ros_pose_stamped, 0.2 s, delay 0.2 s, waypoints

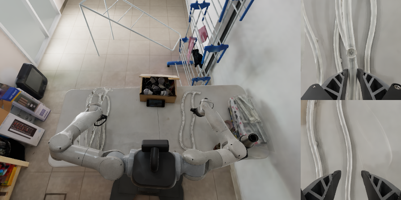R 435 -376 134, 25 -6 -97, -24 -97 0, 35. L 388 435 126, 18 17 -97, -1 -98 -17, 14. Camera -118 38 1333, 50 -2 -87, 0 -100 2
right_pose: {position: {x: 0.4347, y: -0.3755, z: 0.1342}, orientation: {x: 0.984, y: -0.119, z: 0.130, w: 0.013}}
right_gripper: {position: 0.0351}
left_pose: {position: {x: 0.3883, y: 0.4348, z: 0.1259}, orientation: {x: -0.992, y: 0.015, z: -0.092, w: 0.086}}
left_gripper: {position: 0.0140}

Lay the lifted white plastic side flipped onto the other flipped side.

right_pose: {position: {x: 0.4348, y: -0.3762, z: 0.1338}, orientation: {x: 0.984, y: -0.120, z: 0.133, w: 0.018}}
right_gripper: {position: 0.0358}
left_pose: {position: {x: 0.3902, y: 0.4341, z: 0.1279}, orientation: {x: -0.992, y: 0.014, z: -0.092, w: 0.087}}
left_gripper: {position: 0.0000}
